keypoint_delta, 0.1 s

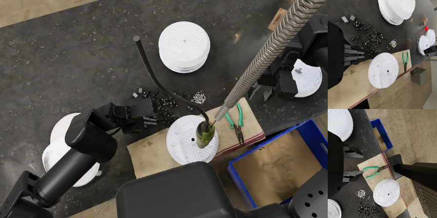R 309 844 288, -12 92 -37, -99 -9 9, 45. L -44 910 210, 58 81 10, 18 -1 -98, 8. Camera 953, 0 96 27, 100 0 0

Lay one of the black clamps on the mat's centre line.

R500500500496499501504500500 L507471476500498510503498495
